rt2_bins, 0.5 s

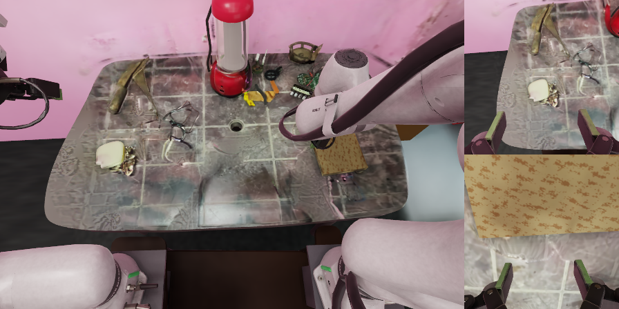R 414 -270 71, 0 0 -100, -99 -14 0, 80. L 349 383 397, 50 1 -87, -1 -100 -1, 91. Camera -4 -10 849, 42 -1 -91, -3 -100 -1

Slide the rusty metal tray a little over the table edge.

0 127 128 90 128 128 128 28 128 128 128 128 128 128 0
